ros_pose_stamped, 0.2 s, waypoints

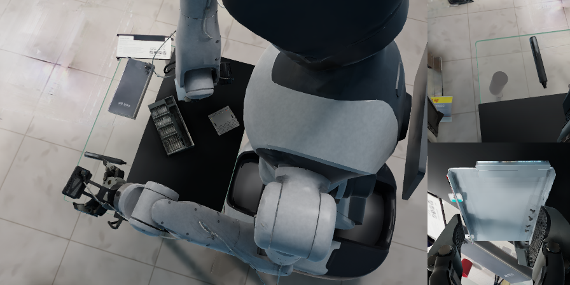R 322 -150 62, 20 -31 -93, -40 84 -36, 71. L 465 250 215, 82 -10 -56, -13 -99 -1, 121. Camera 121 321 1128, 7 -27 -96, -97 -26 0
right_pose: {position: {x: 0.3224, y: -0.1504, z: 0.0617}, orientation: {x: -0.220, y: 0.957, z: -0.175, w: 0.066}}
right_gripper: {position: 0.0705}
left_pose: {position: {x: 0.4653, y: 0.2500, z: 0.2154}, orientation: {x: 0.882, y: -0.060, z: 0.466, w: 0.025}}
left_gripper: {position: 0.1206}

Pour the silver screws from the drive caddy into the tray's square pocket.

right_pose: {position: {x: 0.3274, y: -0.1500, z: 0.0620}, orientation: {x: -0.228, y: 0.956, z: -0.180, w: 0.050}}
right_gripper: {position: 0.0601}
